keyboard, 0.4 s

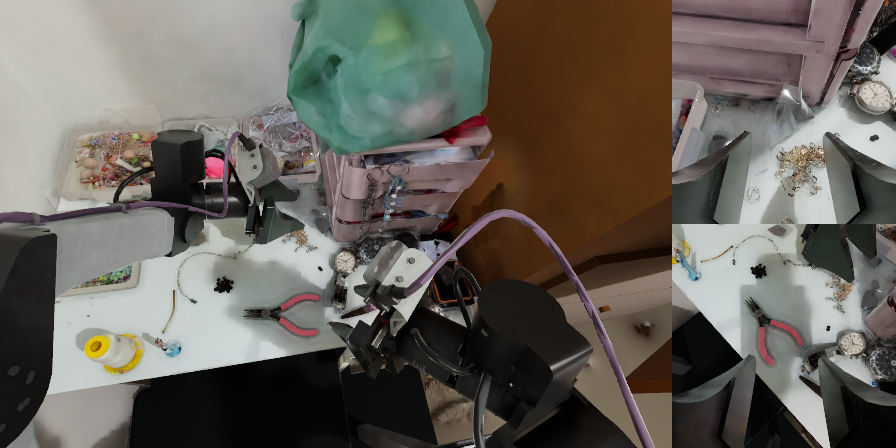R 49 412 104, -76 37 53, 57 0 82, 52. L -33 506 299, 94 24 25, 26 -4 -96, 57. Camera 564, 7 88 47, 100 -8 0

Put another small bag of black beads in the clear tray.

-
